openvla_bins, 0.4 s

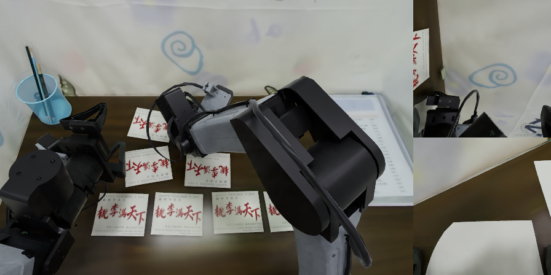R 24 -54 683, 34 -32 89, 88 43 -18, 98. L -187 -17 501, 19 -71 68, -10 -70 -70, 98. Camera 580, 6 -49 -87

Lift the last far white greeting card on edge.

128 120 116 134 122 128 255 128 128 128 128 128 128 255
